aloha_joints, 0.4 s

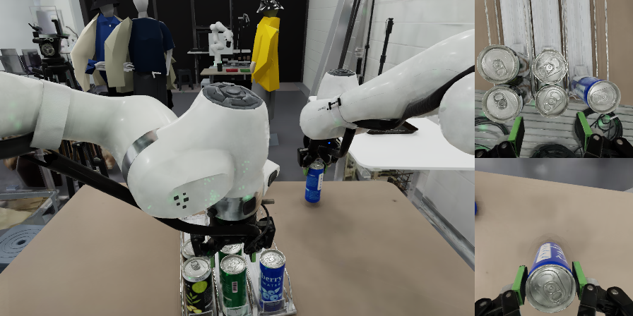R joints 4 23 9 -96 -5 135 5, 716 -260 120, 26 5 -96, 19 -98 0, 53. L joints -12 -22 -48 -133 -2 125 -67, 270 -5 172, 26 4 -96, 17 -99 0, 64. Camera -153 -26 581, 90 2 -43, 1 -100 -2
[-0.204, -0.378, -0.841, -2.327, -0.034, 2.179, -1.167, 0.79, 0.066, 0.410, 0.152, -1.683, -0.092, 2.361, 0.095, 0.65]

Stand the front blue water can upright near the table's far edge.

[-0.194, -0.359, -0.868, -2.304, -0.029, 2.162, -1.206, 0.78, 0.068, 0.430, 0.148, -1.680, -0.096, 2.381, 0.095, 0.40]
